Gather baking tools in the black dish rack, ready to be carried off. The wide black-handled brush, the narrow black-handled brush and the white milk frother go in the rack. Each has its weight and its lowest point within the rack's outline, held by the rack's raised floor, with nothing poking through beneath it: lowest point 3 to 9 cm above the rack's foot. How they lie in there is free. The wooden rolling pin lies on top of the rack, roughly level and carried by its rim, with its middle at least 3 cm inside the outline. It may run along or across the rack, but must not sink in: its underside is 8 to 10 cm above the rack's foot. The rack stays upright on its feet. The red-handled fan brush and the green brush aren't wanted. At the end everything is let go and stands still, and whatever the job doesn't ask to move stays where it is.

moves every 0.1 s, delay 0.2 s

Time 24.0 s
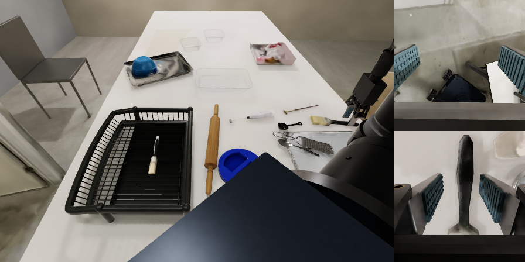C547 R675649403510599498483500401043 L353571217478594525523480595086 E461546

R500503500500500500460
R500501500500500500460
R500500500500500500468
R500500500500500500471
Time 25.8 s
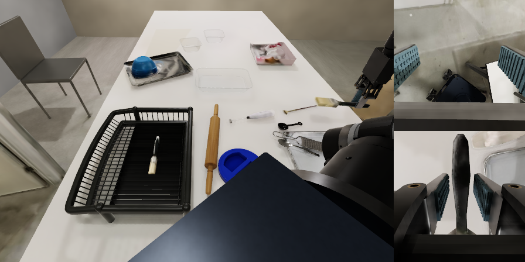C547 R665620400509600498482499402029 L353571217478594525523480595086 E461546

R473471496
R472470495
R485483497
R497496500
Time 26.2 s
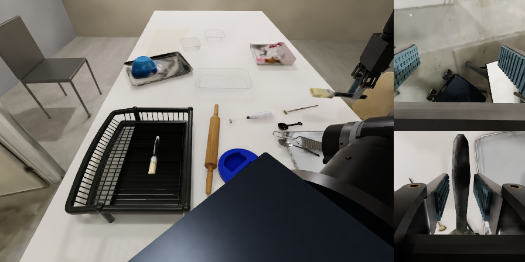C547 R652607398509600498482499402029 L353571217478594525523480595086 E461546

hold
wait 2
R497497504500499499490
R488488515502495497490
R475476529505489495490
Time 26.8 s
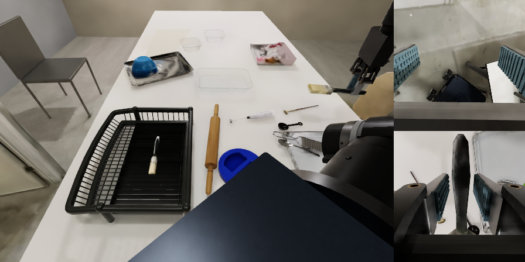C547 R651605399510599497483499401029 L353571217478594525523480595086 E461546

R458468541507484493490
R439464548508479492490
R417464550508474491490
R395470546507471491490
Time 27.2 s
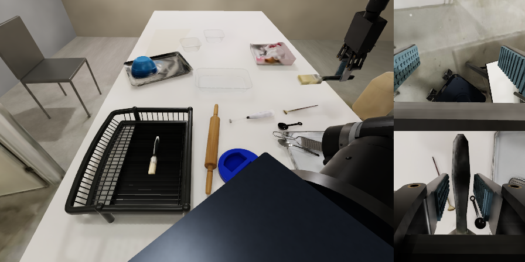C547 R634592416518598511506510401029 L353571217478594525523480595086 E461546

R375481536505467492490
R359495520503464493490
R348512500500463494490
R345528477496463495490
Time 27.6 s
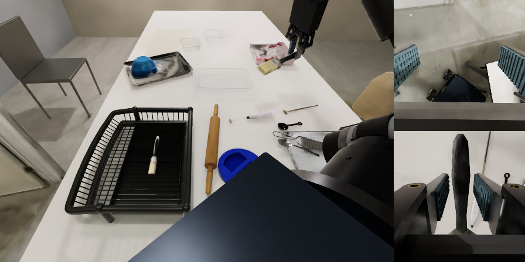C547 R583583432520594529553514417029 L353571217478594525523480595086 E461546

R351541454494464496490
R363550433492465497490
R382553418489468498490
R403552411488472499490
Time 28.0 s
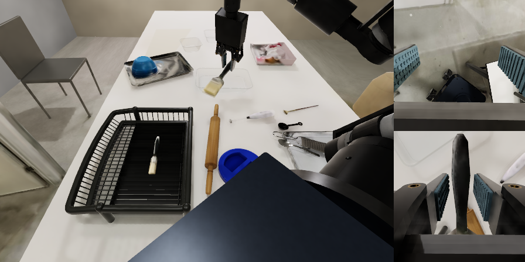C547 R518599416508595529590506456029 L353571217478594525523480595086 E461546

R424547411489476499490
R445538420490481499490
R464527438492486499490
R481516464495492499490
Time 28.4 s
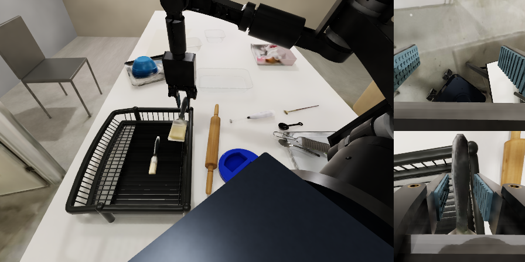C547 R483618380501599515600500491029 L353571217478594525523480595086 E461546

R494506487498497500490
R499501497
hold
hold
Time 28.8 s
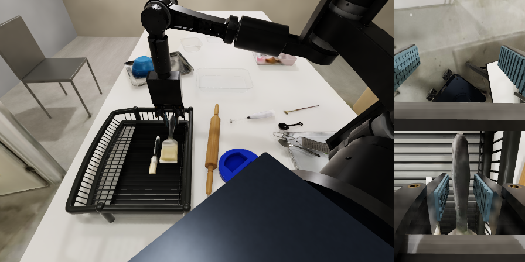C547 R478623371501599510600500498029 L353571217478594525523480595086 E461546

hold
R500506500
R500512500
R500514500
R500514501
R500514500
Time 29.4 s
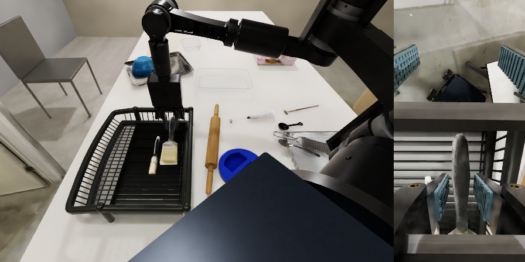C547 R478626371500599510600500499029 L353571217478594525523480595086 E461546

R500513500
R500514500
R500514500
R501514500
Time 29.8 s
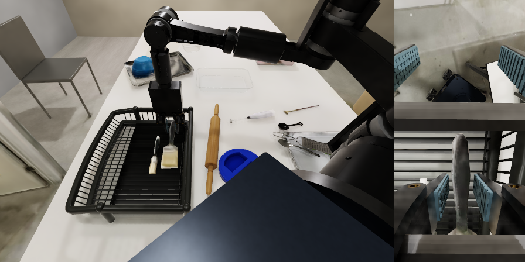C547 R478632371500599510600500498029 L353571217478594525523480595086 E461546

R501510500
R500507500
R500506500
R500503500500500499518
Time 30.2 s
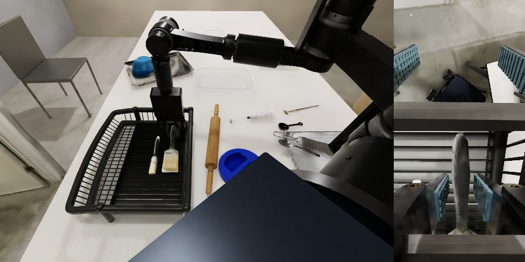C547 R478636371500599510600500498029 L353571217478594525523480595086 E461546

R500501500500500499518
R500500501500500500517
R500500500500500500508
hold
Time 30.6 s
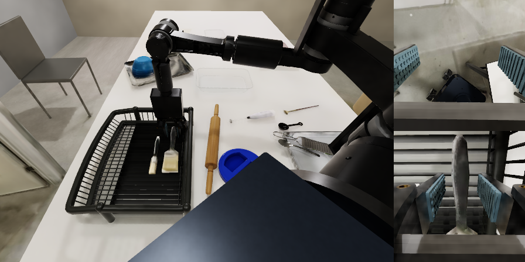C547 R478637372501599510600500498044 L353571217478594525523480595086 E461546

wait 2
R500491500
R500482500
R500467500
R500455500
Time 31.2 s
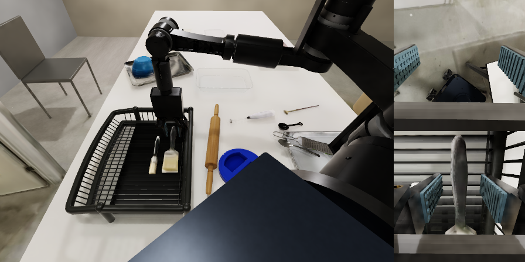C547 R478634371501599510600499498044 L353571217478594525523480595086 E461546

R505458503500500500540
R510465506500500500540
R516470509500500501530
R520474510500500501511
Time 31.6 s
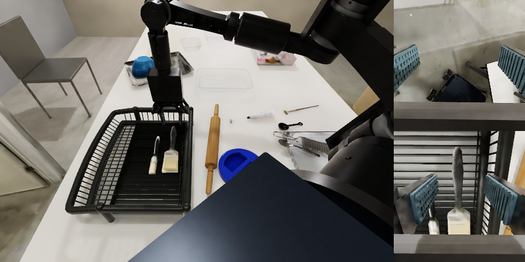C547 R480617372501599510600499499073 L353571217478594525523480595086 E461546

R521475510
R521475510
R512486506
R503497502
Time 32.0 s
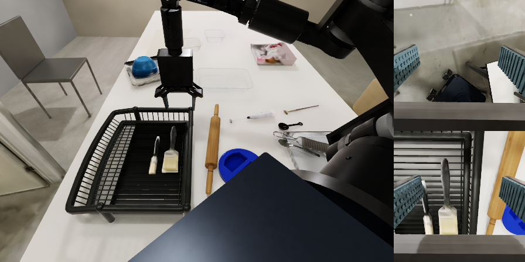C547 R489606376501600510600500499083 L353571217478594525523480595086 E461546

hold
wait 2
R503501505500503500500
R514506518500510501500
R530512534499518502500
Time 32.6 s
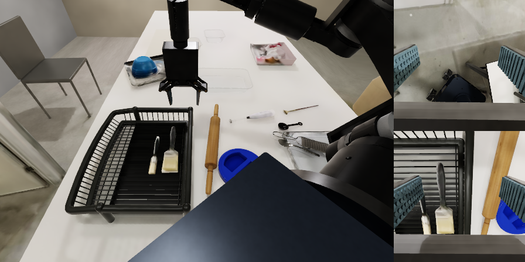C547 R490605377500599510600500497083 L353571217478594525523480595086 E461546

R547518547498526502500
R563524554498533502500
R578529555498537502500
R591533551499539501500
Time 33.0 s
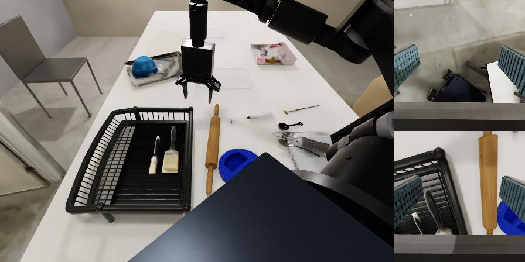C547 R509612395501600508592502460083 L353571217478594525523480595086 E461546

R599534542499539499500
R602533531499537498500
R597530520500534497500
R586525511500529497500
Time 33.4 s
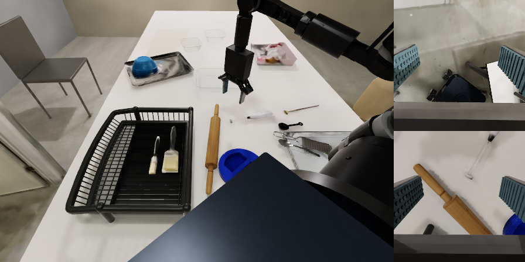C547 R551626413505600505554501416083 L353571217478594525523480595086 E461546

R566518505500522497500
R539510501500513498500
R514504500500504500500
R503501500
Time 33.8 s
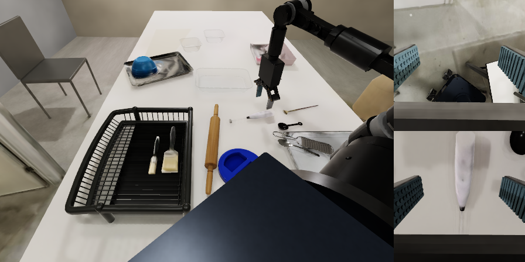C547 R580634415511599502522500403083 L353571217478594525523480595086 E461546

hold
hold
hold
R500506500500500499467
R500512499500500499467
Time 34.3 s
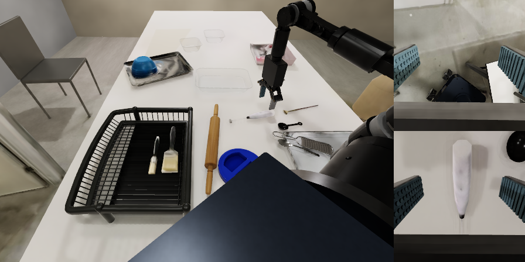C547 R580634415510599502522500403083 L353571217478594525523480595086 E461546

R501514498499500500475
R501514499499500500494
R500510499500500500506
R500510499
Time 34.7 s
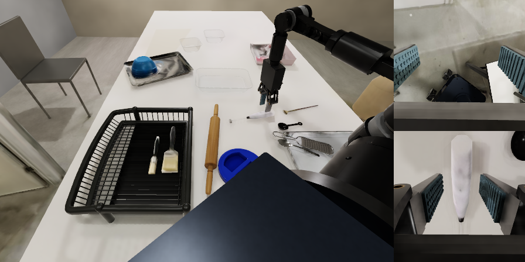C547 R580640415511599502523499403046 L353571217478594525523480595086 E461546

R501513500
R501514500
R500514500
R500514500
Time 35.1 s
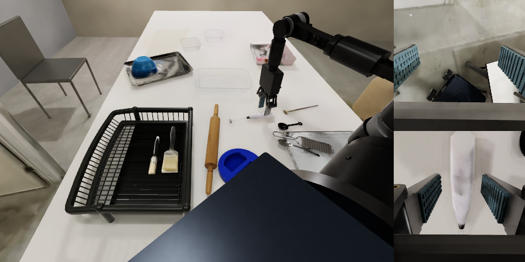C547 R580645415511599502523499403047 L353571217478594525523480595086 E461546

R500509499
R500506499
R500506500
R501503500500500500460
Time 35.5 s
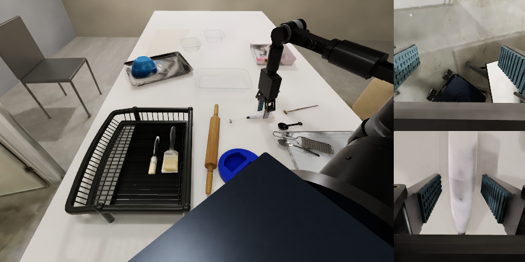C547 R580649415511599502523499403047 L353571217478594525523480595086 E461546

R501501500500500500460
R500500500500500500463
R500500500500500500468
R500500500500500500468
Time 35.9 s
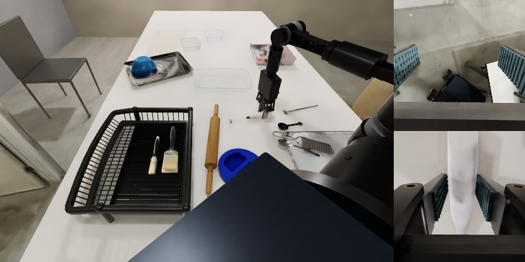C547 R580650415511599502523499403032 L353571217478594525523480595086 E461546

R500500500500500500468
R500493500
R500485500
R500470500
R500457500
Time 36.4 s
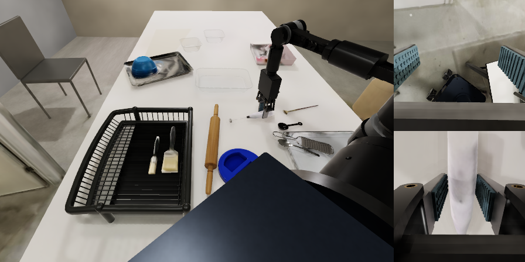C547 R580647415510599502523499403032 L353571217478594525523480595086 E461546

R494461499
R489469497
R487471496
R487471496
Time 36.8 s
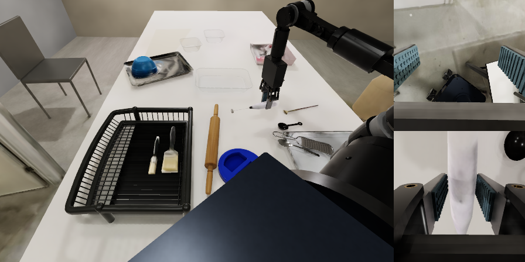C547 R578631414510599501522499403032 L353571217478594525523480595086 E461546

R482471493
R477471490
R474470489
R474470489
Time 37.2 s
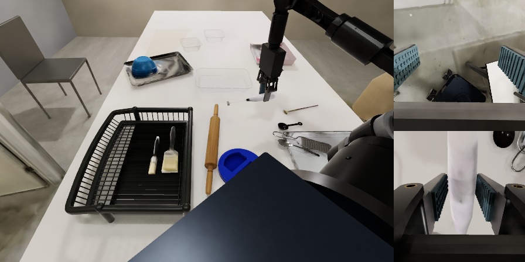C547 R571619411511599502522499402032 L353571217478594525523480595086 E461546

R474471490
R474471490
R485483494
R496496499
